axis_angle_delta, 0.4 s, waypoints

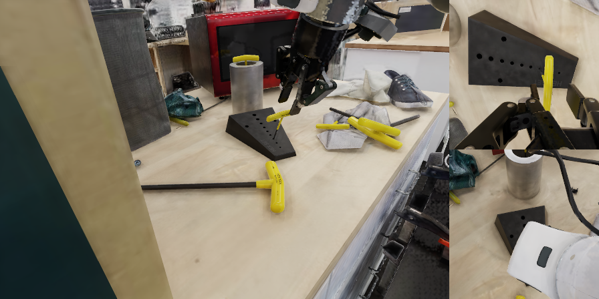R 453 163 122, 38 -11 -92, -87 30 -39, 36. Camera 207 577 293, 64 -59 -50, -71 -70 -8

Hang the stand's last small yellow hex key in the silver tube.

position: 1.3 0.0 -2.5; rotation: -0.68 -0.73 0.01 0.6; gripper: 3.7
